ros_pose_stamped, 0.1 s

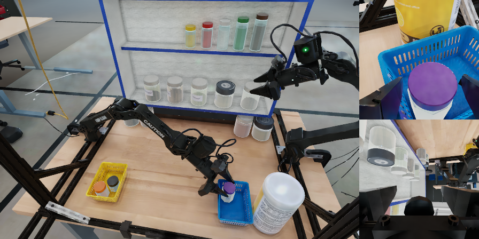R 58 -252 349, 23 83 -50, -96 27 0, 80. L -201 -190 69, -34 -79 -50, -92 40 0, 57. Camera -604 -89 740, 74 14 -66, 16 -99 -2
right_pose: {position: {x: 0.0584, y: -0.2521, z: 0.3494}, orientation: {x: -0.523, y: 0.690, z: 0.302, w: 0.398}}
right_gripper: {position: 0.0796}
left_pose: {position: {x: -0.2005, y: -0.1898, z: 0.0690}, orientation: {x: 0.476, y: -0.724, z: 0.274, w: 0.418}}
left_gripper: {position: 0.0569}

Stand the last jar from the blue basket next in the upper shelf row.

right_pose: {position: {x: 0.0587, y: -0.2488, z: 0.3463}, orientation: {x: -0.526, y: 0.693, z: 0.300, w: 0.392}}
right_gripper: {position: 0.0798}
left_pose: {position: {x: -0.2007, y: -0.1919, z: 0.0676}, orientation: {x: 0.477, y: -0.723, z: 0.273, w: 0.417}}
left_gripper: {position: 0.0273}
